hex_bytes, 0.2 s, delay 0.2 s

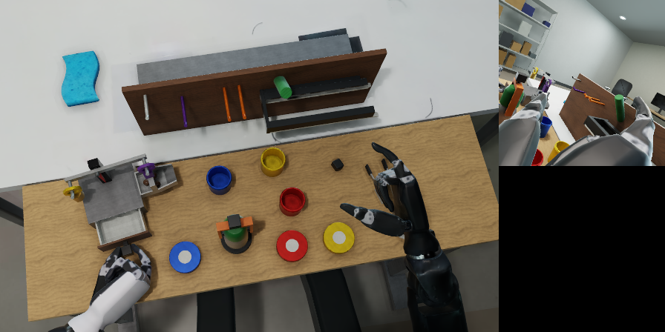R 172 816 240, -93 -24 27, 35 -45 82, 92, tips 6 75 176, 8 181 181, -6 95 121, -25 98 124, -43 98 120. L -222 989 164, -20 34 92, 98 0 22, 17, tips 4 118 162, 5 161 167, 14 112 108, 34 115 106, 51 120 104. Camera 1021, 0 95 31, 100 0 0

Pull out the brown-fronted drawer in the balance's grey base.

8008008008008008000008008008008008008008008008008008008008008008007E880B7BE800800800FFF800800800800800800800800800800800800800800800
